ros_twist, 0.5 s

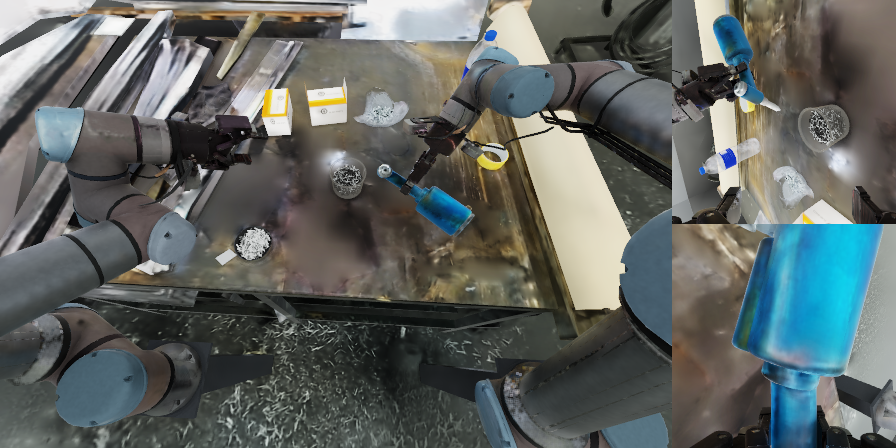R 459 -127 187, -47 46 -76, -72 31 63, 36. L 466 219 315, 45 -70 -55, -4 60 -80, 88. Camera 71 23 760, 44 4 -90, 5 -100 -2

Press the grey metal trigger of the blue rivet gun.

right_twist: {linear: {x: 0.016, y: 0.028, z: 0.015}, angular: {x: 0.07, y: 0.17, z: -0.15}}
right_gripper: {position: 0.000}
left_twist: {linear: {x: 0.016, y: -0.052, z: -0.023}, angular: {x: -0.17, y: 0.01, z: 0.00}}
left_gripper: {position: 0.088}
